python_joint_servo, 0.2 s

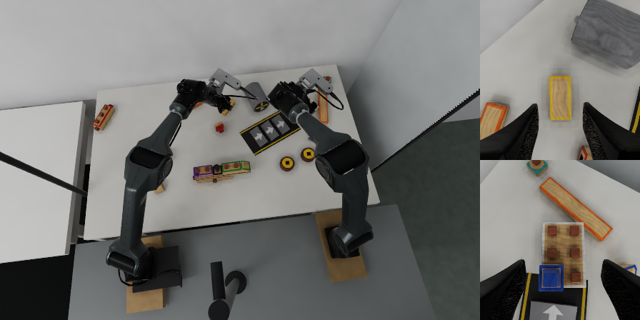R joints 20 120 -94 -32 68 88, 467 -259 103, 27 -43 -86, -84 -54 0, 81. L joints -29 137 -124 -11 49 22, 524 23 78, 37 -34 -86, -68 -73 0, 49. Camera -46 -5 908, 37 -2 -93, -9 -100 -2
right.servo_j([0.347, 2.094, -1.634, -0.566, 1.185, 1.536])
right.gripper.move(0.081)
left.servo_j([-0.502, 2.397, -2.160, -0.190, 0.847, 0.376])
left.gripper.move(0.049)

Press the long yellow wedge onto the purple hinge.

left.servo_j([-0.506, 2.425, -2.176, -0.189, 0.840, 0.373])
